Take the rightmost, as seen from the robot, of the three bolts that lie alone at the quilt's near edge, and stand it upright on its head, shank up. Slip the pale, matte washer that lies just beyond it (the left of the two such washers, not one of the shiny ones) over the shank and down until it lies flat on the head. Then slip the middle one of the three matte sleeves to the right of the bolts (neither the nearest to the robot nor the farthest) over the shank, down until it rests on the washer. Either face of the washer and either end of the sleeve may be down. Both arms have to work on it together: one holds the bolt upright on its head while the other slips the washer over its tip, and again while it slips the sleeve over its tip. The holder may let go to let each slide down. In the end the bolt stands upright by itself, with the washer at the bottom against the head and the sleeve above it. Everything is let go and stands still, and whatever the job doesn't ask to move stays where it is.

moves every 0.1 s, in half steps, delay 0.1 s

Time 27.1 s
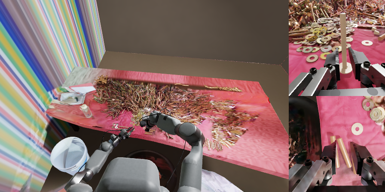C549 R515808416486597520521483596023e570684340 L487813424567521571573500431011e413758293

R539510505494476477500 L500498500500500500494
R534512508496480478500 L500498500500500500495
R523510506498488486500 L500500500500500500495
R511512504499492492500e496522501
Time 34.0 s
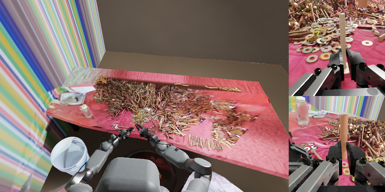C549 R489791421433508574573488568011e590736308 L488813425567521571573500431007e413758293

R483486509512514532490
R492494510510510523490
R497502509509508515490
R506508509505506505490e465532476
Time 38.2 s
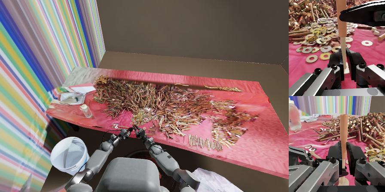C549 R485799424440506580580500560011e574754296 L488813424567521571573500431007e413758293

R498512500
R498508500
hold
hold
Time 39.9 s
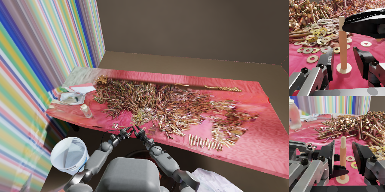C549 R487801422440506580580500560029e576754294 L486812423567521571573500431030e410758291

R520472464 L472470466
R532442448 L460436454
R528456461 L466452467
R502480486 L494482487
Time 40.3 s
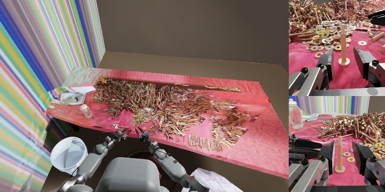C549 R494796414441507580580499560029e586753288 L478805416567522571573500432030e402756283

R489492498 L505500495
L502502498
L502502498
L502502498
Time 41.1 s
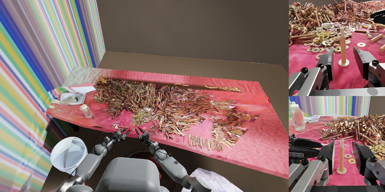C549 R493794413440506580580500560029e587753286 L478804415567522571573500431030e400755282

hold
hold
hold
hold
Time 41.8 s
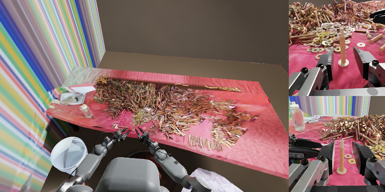C549 R493794413440506580580500560029e587753286 L478804415567521571573500431030e400755282

done
